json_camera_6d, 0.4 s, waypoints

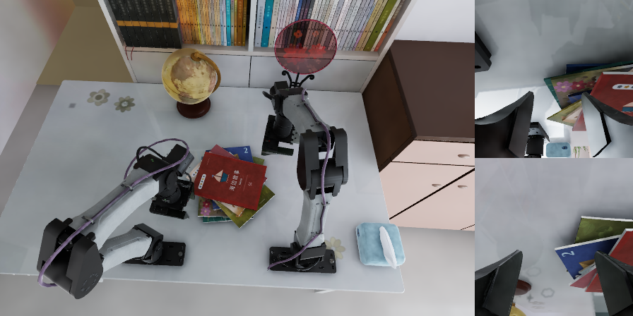R 106 -55 985, -1 47 88, -22 86 -46, 87. L -153 150 866, -1 47 88, 20 -86 46, 58. Camera 917, 1 -48 -88
{"right": {"position": [0.106, -0.055, 0.985], "rotation": [0.975, 0.201, -0.090, -0.220, 0.861, -0.458], "gripper": 0.087}, "left": {"position": [-0.153, 0.150, 0.866], "rotation": [-0.980, -0.178, 0.087, 0.198, -0.865, 0.461], "gripper": 0.058}}

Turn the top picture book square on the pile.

{"right": {"position": [0.106, -0.046, 0.990], "rotation": [0.976, 0.198, -0.094, -0.219, 0.855, -0.471], "gripper": 0.087}, "left": {"position": [-0.156, 0.161, 0.876], "rotation": [-0.979, -0.185, 0.083, 0.202, -0.854, 0.480], "gripper": 0.057}}
